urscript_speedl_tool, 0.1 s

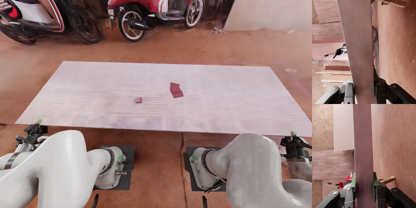R 1045 708 96, 42 2 91, 1 100 -2, 31. L -935 708 194, -3 -2 100, -5 100 1, 32. Camera 694, 0 89 45, 100 0 0

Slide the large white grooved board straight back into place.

speedl(in_tool([-0.017, 0.010, -0.022, -0.05, -0.01, 0.01]), a=5) # right
rq_move(254) # right
speedl(in_tool([-0.021, -0.013, 0.031, -0.02, -0.05, 0.03]), a=5) # left
rq_move(255) # left
